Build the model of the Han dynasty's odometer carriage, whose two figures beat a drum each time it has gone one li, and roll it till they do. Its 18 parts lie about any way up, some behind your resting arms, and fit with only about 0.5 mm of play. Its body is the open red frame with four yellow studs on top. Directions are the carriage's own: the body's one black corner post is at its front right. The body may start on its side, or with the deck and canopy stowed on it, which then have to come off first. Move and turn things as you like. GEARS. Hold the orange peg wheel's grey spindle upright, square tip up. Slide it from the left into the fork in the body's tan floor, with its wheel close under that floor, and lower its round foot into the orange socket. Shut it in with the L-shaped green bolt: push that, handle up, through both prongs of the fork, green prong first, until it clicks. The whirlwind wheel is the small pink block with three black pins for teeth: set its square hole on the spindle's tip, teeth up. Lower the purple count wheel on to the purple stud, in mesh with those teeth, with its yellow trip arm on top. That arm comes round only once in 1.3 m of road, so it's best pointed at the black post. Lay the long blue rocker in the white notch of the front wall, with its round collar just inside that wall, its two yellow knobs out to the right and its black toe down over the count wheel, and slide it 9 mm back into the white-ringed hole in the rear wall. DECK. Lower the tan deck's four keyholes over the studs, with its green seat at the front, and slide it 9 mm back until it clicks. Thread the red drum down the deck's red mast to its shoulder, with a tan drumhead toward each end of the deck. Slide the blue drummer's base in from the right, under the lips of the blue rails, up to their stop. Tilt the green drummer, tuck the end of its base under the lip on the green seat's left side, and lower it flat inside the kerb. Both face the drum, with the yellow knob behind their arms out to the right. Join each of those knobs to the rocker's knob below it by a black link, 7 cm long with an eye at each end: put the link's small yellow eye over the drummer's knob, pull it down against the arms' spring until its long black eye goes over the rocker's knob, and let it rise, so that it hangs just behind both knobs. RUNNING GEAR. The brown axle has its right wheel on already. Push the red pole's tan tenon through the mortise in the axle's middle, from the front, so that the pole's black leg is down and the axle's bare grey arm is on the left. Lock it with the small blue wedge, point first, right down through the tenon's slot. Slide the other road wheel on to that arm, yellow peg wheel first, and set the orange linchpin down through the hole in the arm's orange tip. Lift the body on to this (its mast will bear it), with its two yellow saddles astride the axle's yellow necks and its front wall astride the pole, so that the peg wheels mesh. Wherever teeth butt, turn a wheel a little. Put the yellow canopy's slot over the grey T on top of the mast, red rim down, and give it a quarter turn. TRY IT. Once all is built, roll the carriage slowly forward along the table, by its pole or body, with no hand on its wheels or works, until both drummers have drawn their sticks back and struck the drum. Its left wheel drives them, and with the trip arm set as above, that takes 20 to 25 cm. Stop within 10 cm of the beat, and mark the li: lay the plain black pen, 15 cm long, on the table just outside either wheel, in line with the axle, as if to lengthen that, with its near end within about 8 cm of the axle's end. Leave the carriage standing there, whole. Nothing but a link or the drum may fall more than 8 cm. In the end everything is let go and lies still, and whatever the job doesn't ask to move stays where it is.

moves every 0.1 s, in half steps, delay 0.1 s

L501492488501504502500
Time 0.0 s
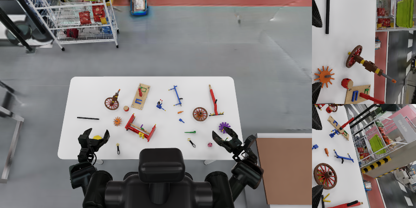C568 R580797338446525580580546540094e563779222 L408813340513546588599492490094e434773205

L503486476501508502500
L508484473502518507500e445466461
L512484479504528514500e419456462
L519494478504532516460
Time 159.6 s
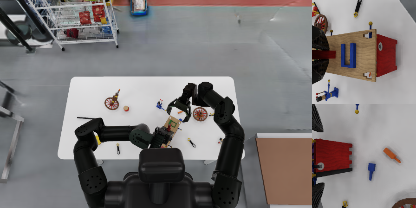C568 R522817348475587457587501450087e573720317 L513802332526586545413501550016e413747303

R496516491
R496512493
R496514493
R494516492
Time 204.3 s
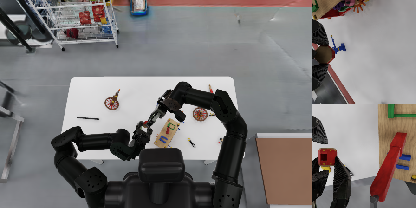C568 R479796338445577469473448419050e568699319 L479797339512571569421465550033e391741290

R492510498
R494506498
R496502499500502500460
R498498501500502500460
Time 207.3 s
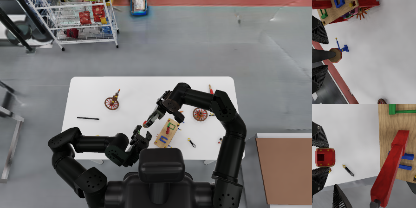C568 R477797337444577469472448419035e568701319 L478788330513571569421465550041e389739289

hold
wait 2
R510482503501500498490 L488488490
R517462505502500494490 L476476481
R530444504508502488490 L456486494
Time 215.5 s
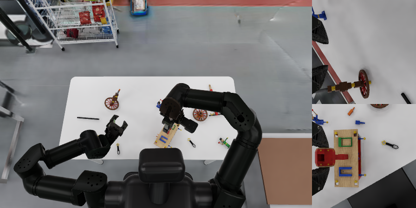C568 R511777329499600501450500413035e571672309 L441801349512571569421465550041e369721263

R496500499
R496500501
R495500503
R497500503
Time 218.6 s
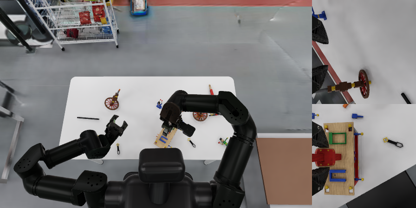C568 R511794329499600501451500413035e572685315 L441801349512571569421465550041e369721263

hold
hold
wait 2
R500500500500500500514
R500500500500500500511
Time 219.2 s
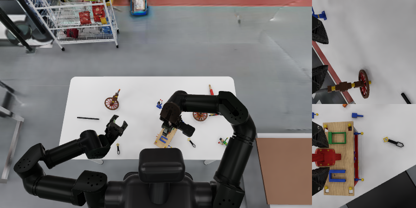C568 R511795329499600501451500413035e572686315 L441801349512571569421465550041e369721263

R500500500500500500509
hold
hold
hold
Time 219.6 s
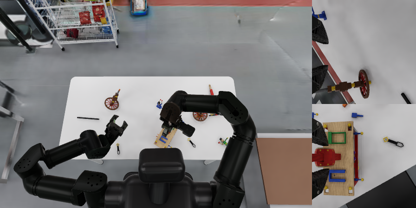C568 R511795329499600501451500413044e572686315 L441801349512571569421465550041e369721263

hold
R500490500
R500482500
R500470500
R498464499
R498454501
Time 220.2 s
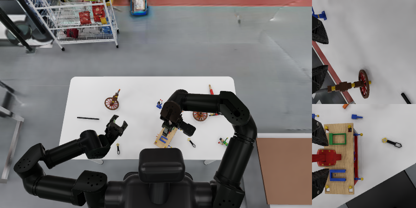C568 R512791328499600500451500413044e573684314 L441801349512571569421465550041e369721263

R498448501
R497464503
R498486501
Re503508503
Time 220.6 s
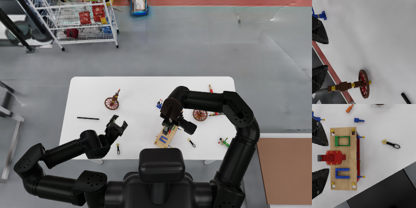C568 R511784329499600501451500413044e573680312 L441801349512571569421465550041e369721263

hold
hold
hold
hold
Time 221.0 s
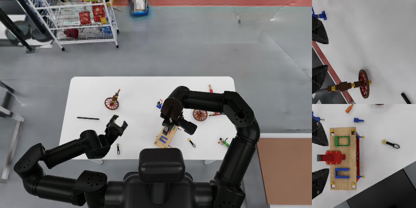C568 R511784328499600501451500413044e575680312 L441801349512571569421465550041e369721263

R511486499 L503484490498500499500
R525472501 L506470479497500497500
R546488501 L527464493495500496500
R559514498 L547472509491500495500
R562526495 L555472520491500493500
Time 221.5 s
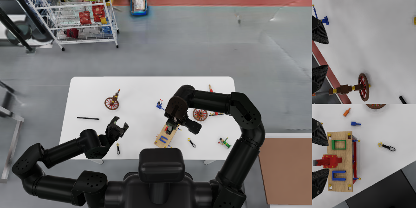C568 R518781329499600501451500413044e579680310 L445797346514574565420470552041e370721264

R558536494 L550482529491500493487
R560544494 L554490536491500493487
R561548490 L557494539491500493490
R538530492 L534494526
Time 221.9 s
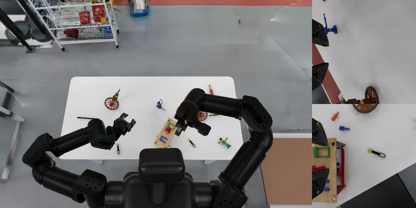C568 R531789329499600501451501413044e590687307 L459795351519579559419479554029e376726278

R531530494 L533498528495500496500
R536538498 L548504535491500495500
R541544493 L557502541491500495500e548530557
R529540494 L552506542491498495500e552528552
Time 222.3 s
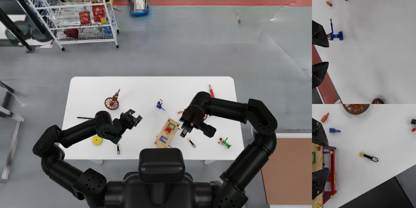C568 R537795328499600501451500413044e596691306 L466795356521581555418484556029e382729286

R518536495 L556508543491498493500
R512532495 L553510540491500495500
R508518494 L553512540491500495500
R506508495 L552516542489500495500
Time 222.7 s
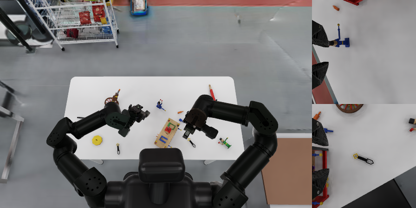C568 R540801328499600501451500413044e598695305 L478797364524583550418491556029e393733296

L549516539489500495500
L540516536493498496500
L533518530495498496500
L527518522494500498500
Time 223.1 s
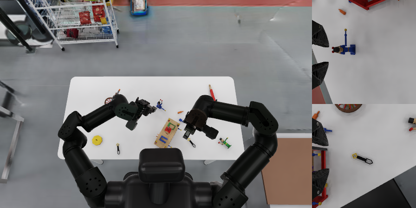C568 R541802328499600501451500413044e599696305 L487801371528585544417497556029e402735304

L521512521
L513506514498500499500
Re495490503 L507508510
Re495490503 L505510510
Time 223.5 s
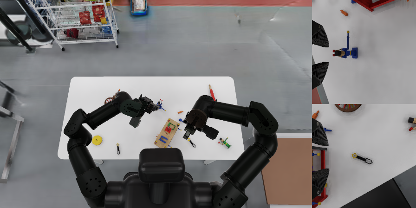C568 R541802327498600500450499413044e599696305 L491803375529586542417500556029e407735307

L508510509
L509510507498500499500
L508510509
L506508508
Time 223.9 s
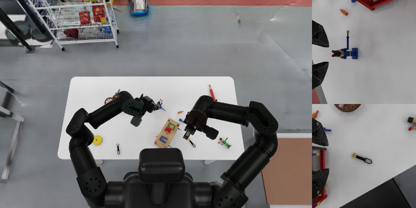C568 R541802327499600500451500413044e599695305 L493805376529586541418500557029e409736307

L504506507
L503502505
hold
hold
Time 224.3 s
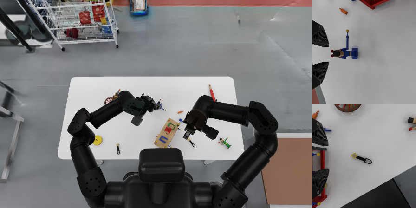C568 R541802327499600501451500413044e598695305 L493806377529587541418500557029e411736308

hold
L506512508
L511528513
L512538516
L511538513
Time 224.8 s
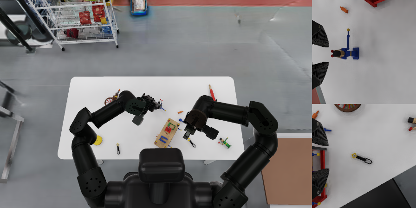C568 R541802327499600501451500413044e598695305 L495810379529586542418500557029e413737309

L509532511
L505518506
L503516505
L505516506
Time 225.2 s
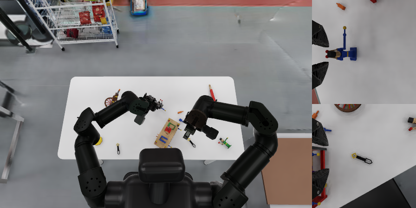C568 R541802327499600501451500413044e598695305 L497814381529586541418500557029e416738309

L505518504
L503516503
L501512504
L503512503
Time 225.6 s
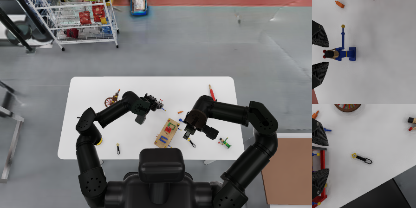C568 R541802327499600501451500413044e598695305 L497817382529586541418500557029e417739310

L505512504
L503512503
L499506502498500499471
L500502500498500499471
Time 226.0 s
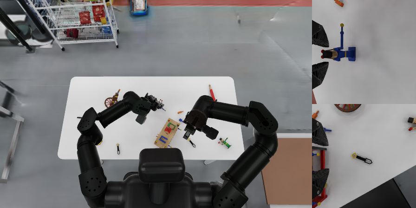C568 R541802327499600501451500413044e598695305 L498819383529586541418500557025e419739310

L501502498500500500480
L501500498500500500488
L501500498500500500488
L498500499500500500487
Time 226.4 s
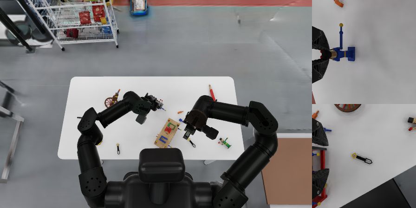C568 R541802327499600501451500413044e599694304 L498819383529586541418501557014e419739310

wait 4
R499482504501500502500 L500496500
R498464508503500505500 L500490500
R495452524508502515500 L499480502
R493450533512502524500 L499472504
R495458546516502530483 L501460502499500498490
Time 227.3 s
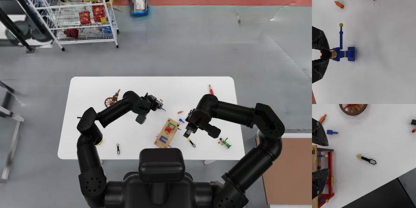C568 R540795330492600504451499413044e603693300 L498817382529587541418501557014e418738310

R491466554518502532483 L504452501497500495490
R491476554516504532486 L508436502492498485490
R491482552516504532494 L513428498486496477490
R491488554516504532500 L517426499482494474490
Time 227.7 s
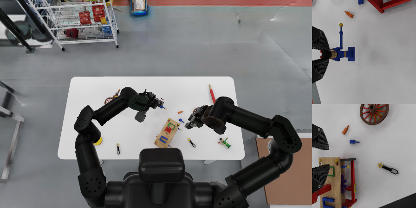C568 R538789341470594516450499413028e614697289 L500807381535587536418510556014e417735311

R491494554516504532500 L522432496481496472490
R491498554514502531500 L523440494479496471490
R493502554515504529500 L520448495479494471490
R491508554515504529500 L524456495481494472490
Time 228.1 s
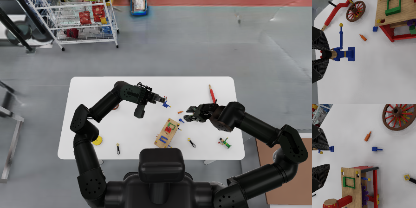C568 R534786353449582527450498414028e620703281 L505795379552582524421535550014e415732311

R489512547511504526500 L524464495482496476490
R497514530506504516500 L516478496488498484490
R495514524504502514500e501526498 L516486501491498487490
R491512524506502514500e499526502 L520488497491498487490
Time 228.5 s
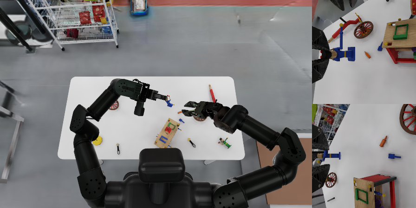C568 R532787362437570534449496414028e621708279 L509789378563576517426551544014e415731312

R493512523505502512500 L520494497491498489490
R495510517504502507500 L516496496492500491490
R495512511 L513498498495500494490
R494514507499500502500 L512500501497500495490
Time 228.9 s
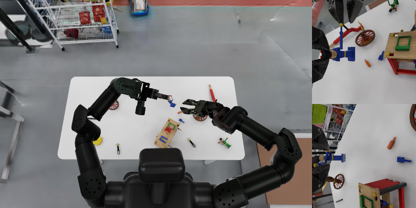C568 R529789366432564537449496414028e621711280 L512788377568572513429559540014e417732312

R493510509501500502500 L515502500
R496512507 L512506501499498498490
R496512507499502502500 L512506501497498497490
R496510507 L510504501
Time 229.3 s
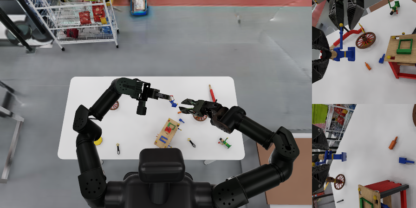C568 R528790367431562538449496414028e620712281 L514788377569571513430561539014e418732312

R499508504 L508500500
R499504502 L504498499
R502504501
R502504501
